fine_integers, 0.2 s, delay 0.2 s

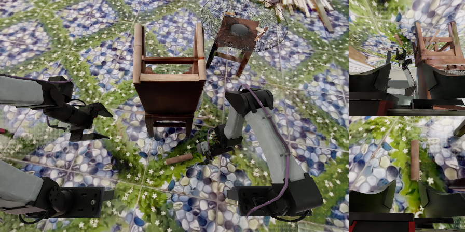R 173 -135 53, -25 86 -45, 97 25 -6, 61. L 254 251 316, -1 -34 -94, 100 0 -1, 86. Camera 45 -2 899, 40 -2 -92, 0 -100 2
17321,-13511,5333,-13280,-16512,-7470,6116,25448,25090,31621,20339,20361,-3680,8632

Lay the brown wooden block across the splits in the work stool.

18840,-11690,3247,-13346,-16703,-8172,6218,25441,25085,31618,20328,20380,-3676,8700
